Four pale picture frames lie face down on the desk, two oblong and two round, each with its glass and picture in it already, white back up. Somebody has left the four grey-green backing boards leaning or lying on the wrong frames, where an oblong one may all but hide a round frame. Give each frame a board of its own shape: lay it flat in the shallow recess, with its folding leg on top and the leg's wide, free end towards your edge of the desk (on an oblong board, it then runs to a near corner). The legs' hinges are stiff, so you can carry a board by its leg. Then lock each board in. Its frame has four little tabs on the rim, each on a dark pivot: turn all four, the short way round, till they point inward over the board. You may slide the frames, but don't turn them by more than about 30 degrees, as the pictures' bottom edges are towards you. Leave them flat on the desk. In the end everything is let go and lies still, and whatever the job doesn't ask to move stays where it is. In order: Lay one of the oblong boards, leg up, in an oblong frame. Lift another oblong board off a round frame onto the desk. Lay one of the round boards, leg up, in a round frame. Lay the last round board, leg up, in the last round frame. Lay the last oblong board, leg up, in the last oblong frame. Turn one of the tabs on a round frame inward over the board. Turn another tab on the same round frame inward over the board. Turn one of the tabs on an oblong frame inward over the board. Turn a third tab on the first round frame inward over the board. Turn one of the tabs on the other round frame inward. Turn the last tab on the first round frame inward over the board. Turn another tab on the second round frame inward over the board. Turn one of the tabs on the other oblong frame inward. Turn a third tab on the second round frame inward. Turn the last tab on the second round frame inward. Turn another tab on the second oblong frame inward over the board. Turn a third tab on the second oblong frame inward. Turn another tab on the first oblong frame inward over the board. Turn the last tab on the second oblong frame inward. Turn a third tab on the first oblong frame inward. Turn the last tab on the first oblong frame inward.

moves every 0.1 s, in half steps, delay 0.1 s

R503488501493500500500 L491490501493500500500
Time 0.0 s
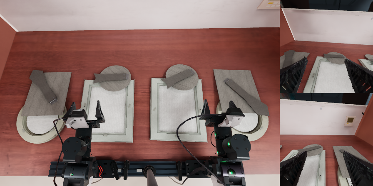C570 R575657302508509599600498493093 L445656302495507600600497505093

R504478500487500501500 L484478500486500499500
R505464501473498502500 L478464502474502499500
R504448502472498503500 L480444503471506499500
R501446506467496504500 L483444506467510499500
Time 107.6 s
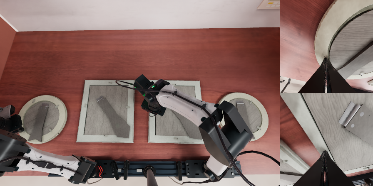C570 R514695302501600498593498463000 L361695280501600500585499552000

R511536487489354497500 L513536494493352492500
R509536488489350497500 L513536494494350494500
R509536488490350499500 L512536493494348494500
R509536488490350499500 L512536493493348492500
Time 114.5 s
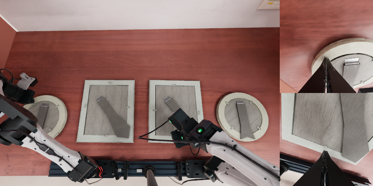C570 R542691272494600505594504533000 L365695315501600500597499476000

R541482576510454494500 L492464498507510508500
R546486575509450492500 L512458500506500506500
R551486577509448492500 L529452506507492503500
R550486575509450492500 L539450507505486501500
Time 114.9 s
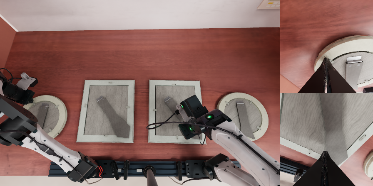C570 R550690281496600506589501546000 L364694315499600500596501472000

R547486577511448491500 L562458514507478500500
R547486577511450491500 L580470517506470499500
R550486582513452490500 L591474519505466497500
R537488564512462493500 L564476517506472499500
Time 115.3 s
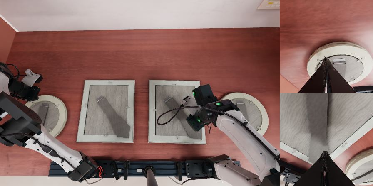C570 R559690290498600506578498562000 L374691318499600500598501479000

R536490560509464492500 L562476514509468499500
R539490560509466492500 L568478512508466498500
R546490568509466492500 L584478515507464496500
R535490558509470492500 L569478517508470498500
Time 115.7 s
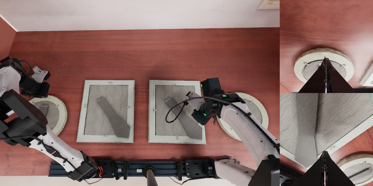C570 R564690297499600507569495573000 L385691321499600500600501492000

R523494542508476493500 L569478514508468498500
R514498531504484495500 L574480514508466498500
R512500528502490496500 L586478518509464495500
R511498526502494496500 L569478514508470498500
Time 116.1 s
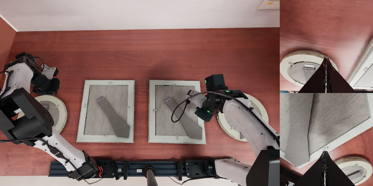C570 R567690300499600507561495579000 L396691324499600500600501505000

R509494527505496497500 L568480512509468495500
R508492528507496496500 L573482512509464495500
R508492528507498496500 L587482515509462495500
R509492527507498496500 L571480513509468495500
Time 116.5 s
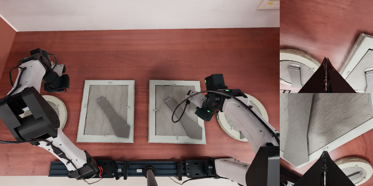C570 R567691300499600506560495580000 L408691328499600500598501517000

R509492527507498496500 L568480512508468493500
R507494519505498497500 L573480512508466493500
R506496510 L587482515509462492500
R505498504 L572482510508470493500
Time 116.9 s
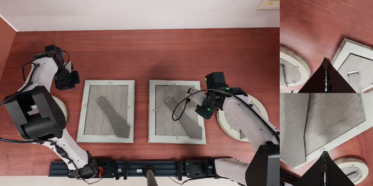C570 R568690302500600509559493581000 L419690331499600501595501530000

R502500503 L570482511508468493500
L573482512508464493500
L587480515509462492500
L568482512508468493500
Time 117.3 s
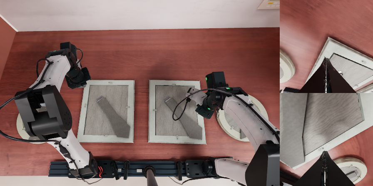C570 R568690303501600509559492581000 L431690334499600502591500542000

L564480513508466493500
L569480517508464493500
L579480522509464492500
L566482521508470493500
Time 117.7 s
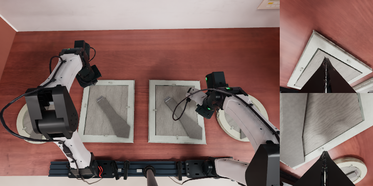C570 R568690303501600509559492581000 L442690337499600503584499554000

L553488517506472494500
L543494513504474495500
L540500511501476495500
L536502509500480496500
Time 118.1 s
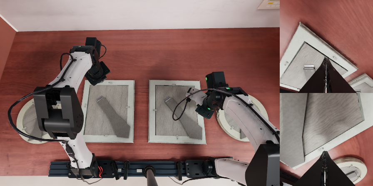C570 R568690303501600509559492581000 L452688340500600507578496563000

L527500507500482496500
L524498504500486496500
L521498504500488496500
L518500503500490496500
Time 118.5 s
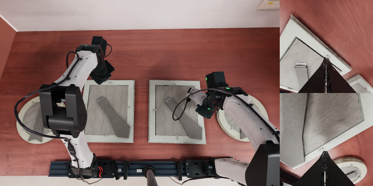C570 R568690303501600509559492581000 L456689341500600507573495568000

L514506501498490497500
L512510497498492497500
L508508498498494497500
L507504496
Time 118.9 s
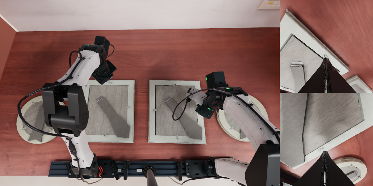C570 R568690303501600509559492581000 L458690342500600507571495570000

L505502497
L505502497
L503502498
L503502498
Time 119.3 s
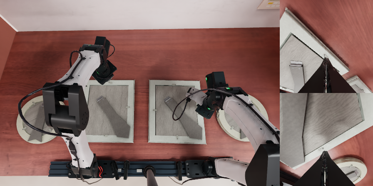C570 R568690303501600509559492581000 L458690342500600506570495571000

L502502496
hold
hold
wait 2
R499514494493500500500 L500516493496500500500
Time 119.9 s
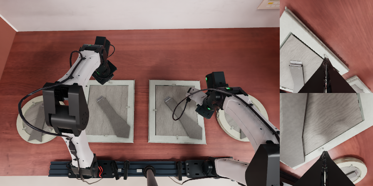C570 R568690303501600509559492581000 L458690342500600506570495571000

R495530489486498499500 L501532490489500502500
R496536486483498499500 L500538488487500501500
R498532485486498499500 L500538488489500502500
R498530485486498499500 L500538488489500502500
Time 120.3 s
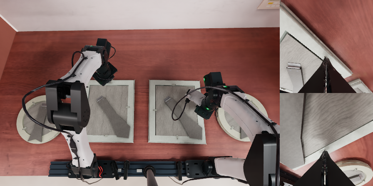C570 R568694302501600502559498581000 L458694340500600502570499572000

R499534482483498499500 L500544484487502501500
R499530482485536498500 L499540487487544501500
R499530479487574498500 L499538487488588500500
R499528479489604497500 L499538487489624502500
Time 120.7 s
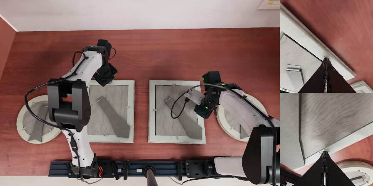C570 R568695302501600499565500576000 L458696340500600500575500566000

R498530478489618497500 L499538487491644501500
R499530479489626497500 L499538487490652499500
R498528478489630497500 L499538487490658499500
R496528479489632497500 L499538487491660501500
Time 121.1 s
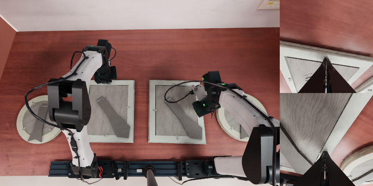C570 R569695301501600498595499530000 L458696339500600499600500508000

R497530480489632497500 L499538487490660499500
R496530479489632497500 L501512495498618501500
R496528479489632497500 L501488502505574501500
R495510489498596501500 L503474505509540499500
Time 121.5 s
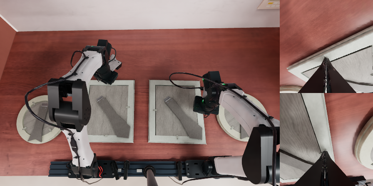C570 R569695301501600498594498467000 L458696339500600499583499445000

R496492498508558502500 L502462508513522499500
R495478503514530503500 L502454492514520501500
R495466503518514503500 L502446473516522500500
R486466508511506503500 L502452450514526501500
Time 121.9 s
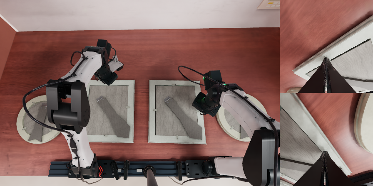C570 R569693303500600504579502439000 L458694338500600502576501435000

R479474512 L501462432514526501500
R478482514 L500474434511522503500
R469488533498502501500 L500480430511522503500
R457498545494502501500 L500484427511522503500
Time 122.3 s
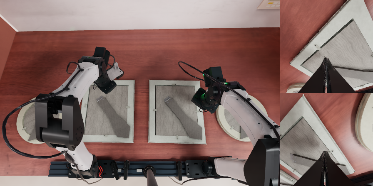C570 R566688308499599510578507438000 L458691328501600507570504428000

R451502551494504501500 L497484422509524504500
R451502551496504500500 L497482422511524503500
R453502550496504500500 L497484422513524502500
R453502554495504499500 L499488417511524503500
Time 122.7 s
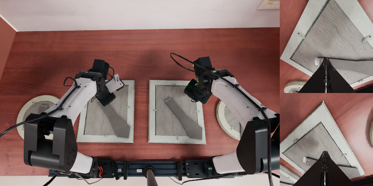C570 R558688318498600510578507438000 L458690314502599510563506422000

R469504533495504499500 L499488444508518502500
R469504533 L499490444508518502500
R465504538 L498494436510520501500
R454504551 L499494417510524501500
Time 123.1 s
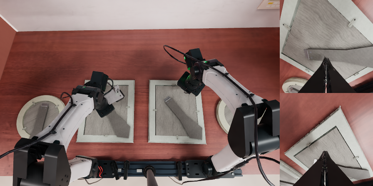C570 R551687327498600509577508436000 L458689303503599512556509418000

R468506529 L500492446510518501500
R474508523495502499500 L502494445509518499500
R477508521493502500500 L501498436507518500500
R473510526495502499500 L500498430507520500500
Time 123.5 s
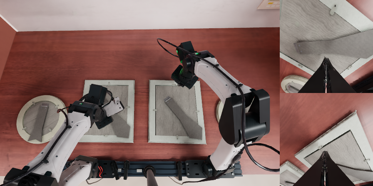C570 R545687335497600509576508436000 L458689292504599517550513414000

R479512515495500499500 L501496448504516500500
R488512503493500497500 L499500456503514501500
R496510493492500498500 L501504460502512499500
R498512489492500498500 L500504462502512499500
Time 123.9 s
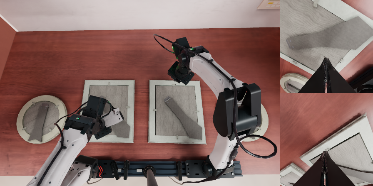C570 R542688339497600509576508435000 L457688284505598519544515412000

R498512489493498497500 L502504468500512500500
R500512488493498497500 L502504473500510500500
R498512489493498497500 L502506473500510500500
R498512489493498497500 L501504474500508500500
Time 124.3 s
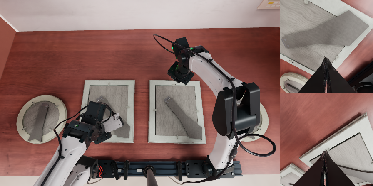C570 R542689339497600508576507435000 L457689280505598519541515410000

R498510489495498499500 L498508478496508500500
R498508489495498499500 L499512482494506501500
R498508489495498499500 L501512486494506501500
R498508489 L499510487494504501500
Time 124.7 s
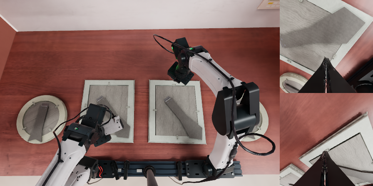C570 R542689338498600507576506435000 L457689278505598518540515409000

R499506494 L500508488
R500502496 L499506491
R502502496 L499506491
L499504491
